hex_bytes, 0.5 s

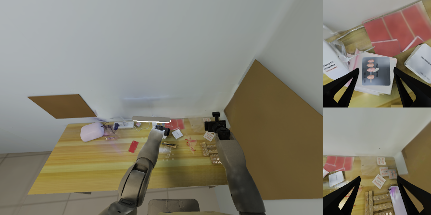R 351 727 452, 12 61 78, 99 -14 -4, 89. L -15 944 514, 17 87 47, 93 1 -37, 84. Base. Camera 978, -3 77 64, 100 4 0

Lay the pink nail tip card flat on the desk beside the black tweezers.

62E83E9A76F869CA030266B26D45F58068147FA0C4800800800
